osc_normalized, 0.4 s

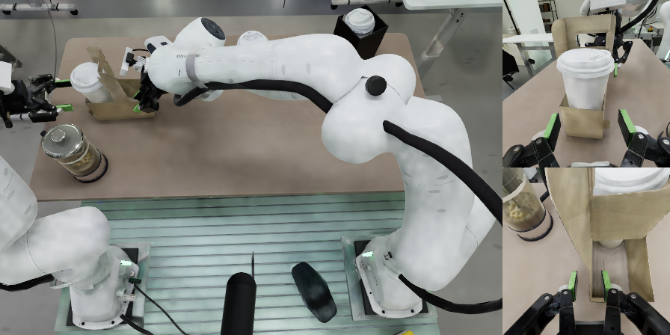R 432 300 83, -7 70 -71, 100 8 -1, 34. L 446 481 108, 24 -96 -17, -97 -24 0, 82. Camera -147 3 886, 41 -2 -91, -3 -100 1

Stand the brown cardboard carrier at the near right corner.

[0.002, 0.009, -0.002, -0.010, -0.003, -0.003, 1.00, 0.000, 0.000, 0.000, 0.000, 0.000, 0.000, -1.00]
